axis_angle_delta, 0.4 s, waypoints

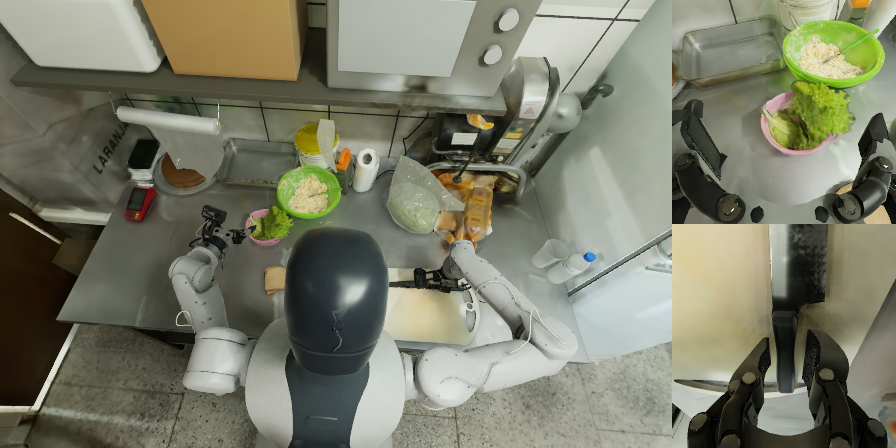R 361 -396 31, -1 -1 -100, 100 2 -1, 30. L 457 344 255, 93 -27 -26, -28 -96 -2, 121. Camera -81 -15 1167, 51 3 -86, 7 -100 1

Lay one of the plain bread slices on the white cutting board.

right position: -1.0 -2.8 5.5; rotation: 0.00 -0.02 -1.00 7.0; gripper: 3.0
